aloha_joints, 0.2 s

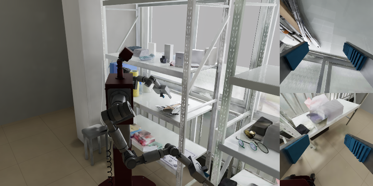R joints 113 -87 73 76 -7 -53 -159, 516 -390 -106, 74 -3 -67, -3 -100 2, 74. L joints 29 30 -24 -120 -37 96 77, 400 539 76, 53 37 -76, -72 67 -17, 74. Torso joints 206. Base. Head 0 39. Camera 61 -1387 825, 4 94 -34, 100 -4 0
[0.500, 0.531, -0.422, -2.100, -0.642, 1.674, 1.342, 1.00, 1.981, -1.520, 1.278, 1.323, -0.129, -0.918, -2.770, 1.00, 0.206, 0.000, 0.000, 0.000, 0.000, 0.685]

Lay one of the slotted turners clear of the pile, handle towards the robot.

[0.500, 0.532, -0.422, -2.100, -0.642, 1.674, 1.343, 1.00, 1.981, -1.520, 1.278, 1.323, -0.129, -0.918, -2.770, 1.00, 0.207, 0.010, 0.000, 0.000, 0.000, 0.685]
